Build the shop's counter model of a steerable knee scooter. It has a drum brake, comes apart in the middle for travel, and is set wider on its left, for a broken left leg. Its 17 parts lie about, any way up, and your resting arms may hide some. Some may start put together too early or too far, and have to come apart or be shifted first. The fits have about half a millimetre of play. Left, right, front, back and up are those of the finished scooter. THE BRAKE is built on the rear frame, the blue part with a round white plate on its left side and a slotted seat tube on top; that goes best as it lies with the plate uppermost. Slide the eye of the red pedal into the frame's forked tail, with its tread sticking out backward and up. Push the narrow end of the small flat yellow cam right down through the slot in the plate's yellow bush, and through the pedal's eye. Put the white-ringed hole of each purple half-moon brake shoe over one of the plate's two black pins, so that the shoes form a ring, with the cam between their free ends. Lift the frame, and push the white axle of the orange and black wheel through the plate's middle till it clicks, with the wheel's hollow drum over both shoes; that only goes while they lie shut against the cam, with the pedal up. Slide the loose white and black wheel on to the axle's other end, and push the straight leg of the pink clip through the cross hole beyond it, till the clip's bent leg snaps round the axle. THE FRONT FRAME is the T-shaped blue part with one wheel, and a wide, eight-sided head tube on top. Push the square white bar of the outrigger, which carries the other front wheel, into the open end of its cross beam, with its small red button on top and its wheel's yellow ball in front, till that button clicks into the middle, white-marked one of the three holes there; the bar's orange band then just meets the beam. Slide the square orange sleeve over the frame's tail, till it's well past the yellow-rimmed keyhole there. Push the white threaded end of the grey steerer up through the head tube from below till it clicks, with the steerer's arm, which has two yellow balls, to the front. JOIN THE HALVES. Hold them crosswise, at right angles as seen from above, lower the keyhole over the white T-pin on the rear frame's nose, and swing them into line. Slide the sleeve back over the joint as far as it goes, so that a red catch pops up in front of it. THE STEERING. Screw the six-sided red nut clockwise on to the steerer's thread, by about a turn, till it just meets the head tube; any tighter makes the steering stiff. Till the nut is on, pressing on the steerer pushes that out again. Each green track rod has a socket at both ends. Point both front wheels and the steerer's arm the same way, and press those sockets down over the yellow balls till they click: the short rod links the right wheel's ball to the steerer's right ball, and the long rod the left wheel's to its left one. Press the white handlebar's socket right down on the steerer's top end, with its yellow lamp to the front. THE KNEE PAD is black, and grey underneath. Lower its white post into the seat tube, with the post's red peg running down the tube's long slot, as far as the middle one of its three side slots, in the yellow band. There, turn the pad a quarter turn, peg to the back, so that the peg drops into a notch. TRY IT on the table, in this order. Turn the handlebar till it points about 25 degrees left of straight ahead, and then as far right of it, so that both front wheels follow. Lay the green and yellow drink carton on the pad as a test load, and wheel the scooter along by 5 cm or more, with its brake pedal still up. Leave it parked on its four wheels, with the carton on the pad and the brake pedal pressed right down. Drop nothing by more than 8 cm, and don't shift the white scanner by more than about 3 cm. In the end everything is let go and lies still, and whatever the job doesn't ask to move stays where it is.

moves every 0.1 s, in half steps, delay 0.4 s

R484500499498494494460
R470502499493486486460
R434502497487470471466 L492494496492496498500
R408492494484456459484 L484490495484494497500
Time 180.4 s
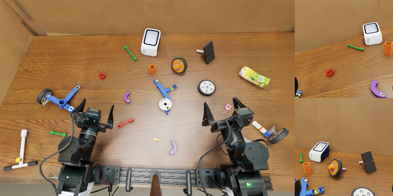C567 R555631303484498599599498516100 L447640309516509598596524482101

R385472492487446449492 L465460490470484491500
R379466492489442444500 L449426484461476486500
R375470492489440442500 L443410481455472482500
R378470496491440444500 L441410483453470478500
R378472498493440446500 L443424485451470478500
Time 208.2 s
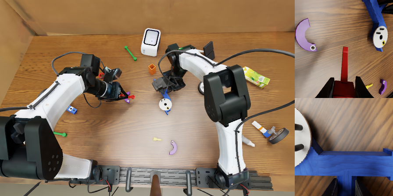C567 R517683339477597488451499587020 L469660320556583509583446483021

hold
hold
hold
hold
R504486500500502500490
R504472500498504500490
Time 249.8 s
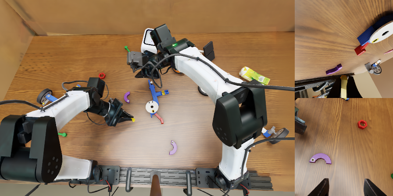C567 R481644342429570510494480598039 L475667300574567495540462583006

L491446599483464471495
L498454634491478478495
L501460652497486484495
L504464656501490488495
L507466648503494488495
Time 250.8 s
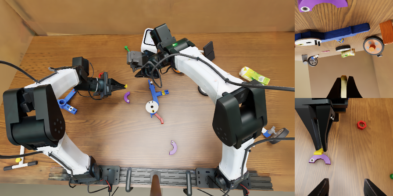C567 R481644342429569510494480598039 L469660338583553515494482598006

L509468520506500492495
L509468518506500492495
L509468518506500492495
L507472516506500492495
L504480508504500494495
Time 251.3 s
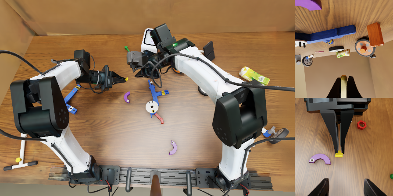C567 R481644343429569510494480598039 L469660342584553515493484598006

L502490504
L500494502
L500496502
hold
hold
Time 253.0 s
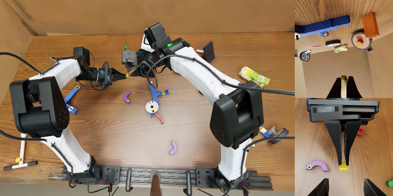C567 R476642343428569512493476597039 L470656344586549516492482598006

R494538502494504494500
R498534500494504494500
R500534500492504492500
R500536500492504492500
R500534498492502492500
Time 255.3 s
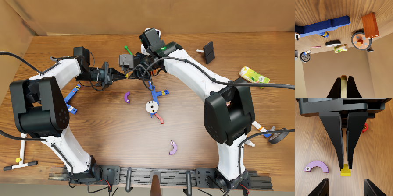C567 R474648343431571511494479598039 L470656344586549516492482598006

R488516503
R490520504
R488520505
R492512504
R494508504
R498506504
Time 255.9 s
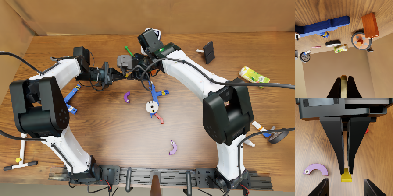C567 R472650343430571511494479598039 L470656344586549516492482598006

R500504506
R500504506
R500504506
R500502504
R498498504
R498496504
R498496504
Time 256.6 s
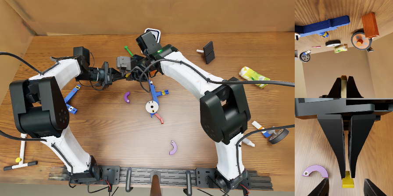C567 R471651343431571511494479598039 L470656344586549516492481598006

R498494504
R498494502
R498492502
R498492502
R498494502
R498494502
R498494502
R498494502
R500496502
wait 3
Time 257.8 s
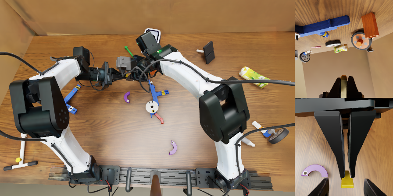C567 R471651343431571511494479598039 L470656344586549516492481598006

R500506500498498500500
R498512500498496500500
R498512498
R500510496
R500506496
R500504496
R500504496
R500504496
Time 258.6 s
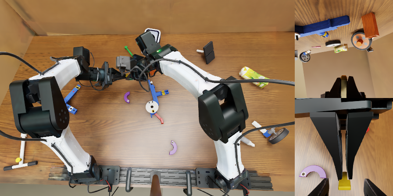C567 R470652344431571511494479598039 L470656344586549516492481598006

R500504496
R500502496
hold
hold
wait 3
R500500500500500500460
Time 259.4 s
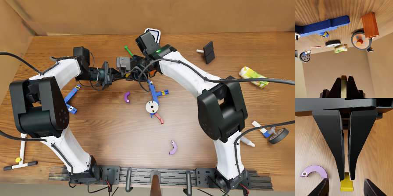C567 R470653344431571510493480598039 L470656344586549516492481598006

R500500500500500500460
R500500500500500500486
R500500500500500500488
R500500500500500500488
R500500500500500500488
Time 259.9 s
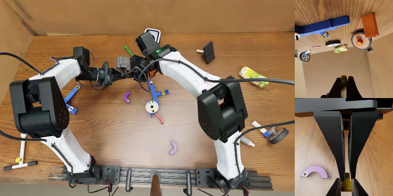C567 R470652344430571510493480598012 L470656344586549516492481598006

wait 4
L500500500500500500514
L500500500500500500512
L500500500500500500508
hold
hold
hold
L498496500502500498500
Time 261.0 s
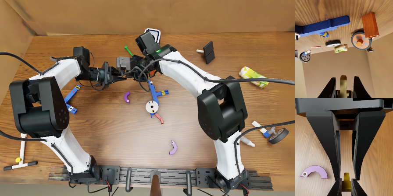C567 R470652343430571510493480598012 L470656344586549516492481598018

L498492502504500494500
L488486499504500494500
L478482497
L470478495
L464474504506500498500
L464474508508500500500
L470478509508500500500
L474482509508500500500
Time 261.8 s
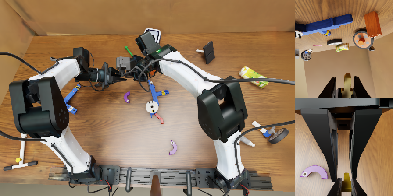C567 R470652343430571509492480598012 L469656342586548514493483598017

L474484509506498502500
L474486507
L472488507
L474488507504500502500
L478490509
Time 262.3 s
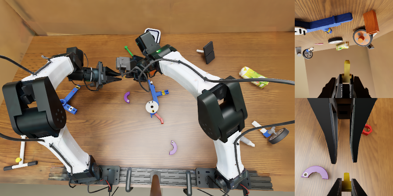C567 R470652343430571509492480598012 L465653342586548515493482598017

L485496511
L486500509
L486502509
L486502509
L488504507
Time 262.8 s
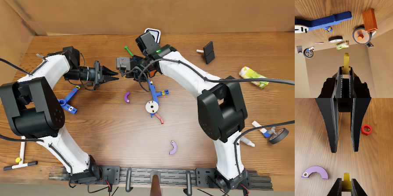C567 R470652343430571509492480598012 L463651341586548515494481598017

L494508502
L498510502
L500510502
L500510500
L500506500
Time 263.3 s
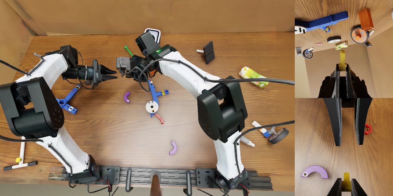C567 R470653343431571509492480598012 L461650342586549516494479598017

hold
hold
hold
hold
hold
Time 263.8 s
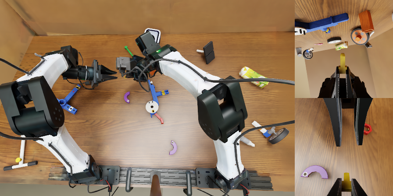C567 R470653343431571509492480598012 L461651342586549516494480598017

R512504489500500496490
R523508481498500490490
R544518462495500478490
R563522443493500470490
R565512443497500470490
R565496445501498472490
R569494443501498472490
R573500436498498468490
R575508436498498466490
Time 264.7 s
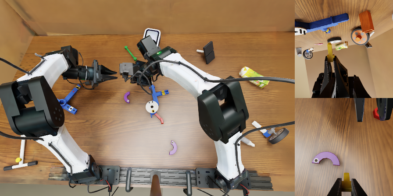C567 R478659337441581504490488599012 L461651342586549515494480598017

R573510436498498466490
R569508439498496468490
R552502451501496476490
R542502458501496480490
R538506458499496482490
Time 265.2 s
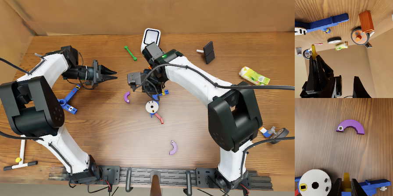C567 R491662327459591500488494599012 L461651342586549515494480598017

R536508456499496484490
R530506460499496488490
R526500465500496490490
R522496467500496492490
R519494471500496494490
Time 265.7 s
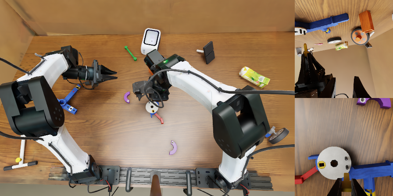C567 R498665320472596498486498599012 L461651342586549515494480598017

R515496471500496494490
R513500471500496496490
R513504469500494496490
R511502473
R507494480
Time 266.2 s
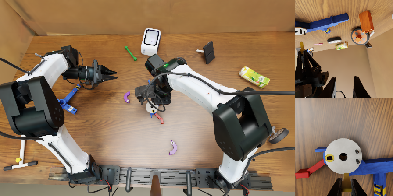C567 R501667318477597497484499599012 L461651342586549515494480598017

R507490482
R507490484
R507490484
R507488484
R505490488
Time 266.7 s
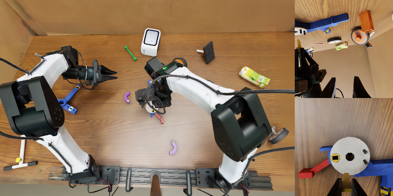C567 R501669316478598495483501598012 L461651342586549515494480598017

R504494492
R502500496
R502502498
hold
hold
R498504498
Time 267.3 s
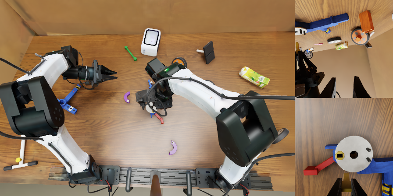C567 R502667314478598497482499598012 L461651342586549515494480598017

R494506496498500502490
R490510492498498504490
R486514491498496506490
R486512491496496506490
R485510489496496506490
R483510489496494506490
R485510489494494506490
R484510491494494506490
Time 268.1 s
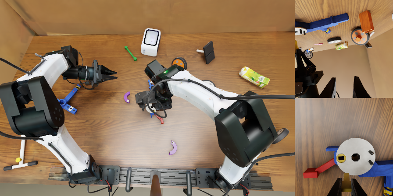C567 R501669313478597497480499598012 L461651342586549515494480598017

R484512491494494506490
R485514489494496504490
R487516489492496504490
R492516490492498504490
R492514494494498502490
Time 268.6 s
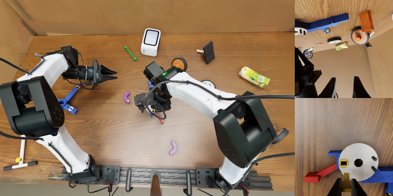C567 R500669312476597496477498597012 L461651342586549515494480598017

R494514494494500502490
R494514494494500502490
R494514494494500502490
R496514494494500500490
R498514494494500500490
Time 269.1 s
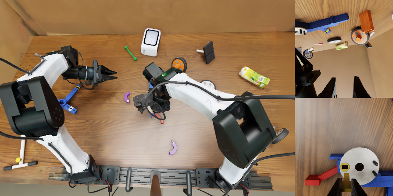C567 R499670311475597496476498597012 L461651342586549515494480598017

R500510496
hold
hold
hold
hold
